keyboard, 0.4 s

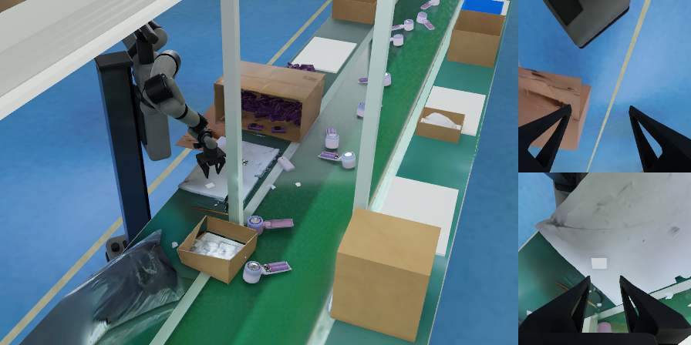R -185 1390 1928, 1 100 -1, 84 -1 55, 47. L -525 1442 2543, 0 100 1, -98 0 20, 89. Base. Camera 1449, 0 58 81, 100 0 0

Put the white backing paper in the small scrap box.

R> a5 f4 s2 x1
